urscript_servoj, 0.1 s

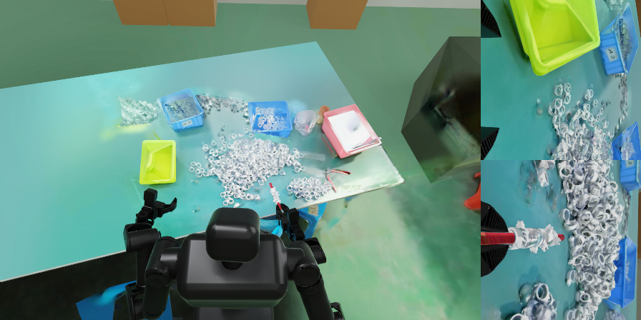R joints 41 -20 -6 -135 -15 26 9, 355 -238 18, 85 26 -47, 29 -96 0, 14. L joints 25 15 30 -154 3 70 -41, 369 330 122, 79 -22 -58, -28 -96 -2, 94. Camera -158 -9 1345, 52 -1 -86, 1 -100 2
servoj([0.7193, -0.3566, -0.1056, -2.3550, -0.2580, 0.4597, 0.1568]) # right
rq_move(218) # right
servoj([0.4317, 0.2551, 0.5204, -2.6877, 0.0459, 1.2175, -0.7078]) # left
rq_move(0) # left

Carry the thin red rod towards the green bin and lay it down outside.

servoj([0.7216, -0.3564, -0.1086, -2.3660, -0.2596, 0.4678, 0.1562]) # right
rq_move(255) # right
